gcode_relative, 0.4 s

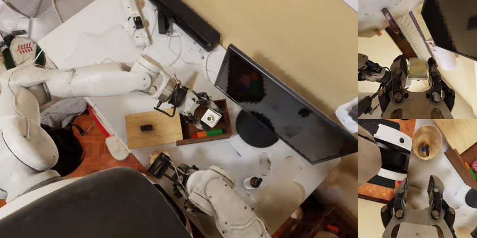R 236 45 133, -17 35 -92, 95 31 -5, 55. L 424 115 234, 40 -88 -27, 84 23 49, 48. Camera 200 -2 1041, 17 22 -96, 79 -61 0

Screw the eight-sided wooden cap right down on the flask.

T1 G91 G1 X9.6 Y-46.1 Z2.2 A-3.8 B-0.4 C-5.2 S55.9
T2 G91 G1 X0.0 Y0.0 Z0.0 A0.0 B0.0 C0.0 S4.5
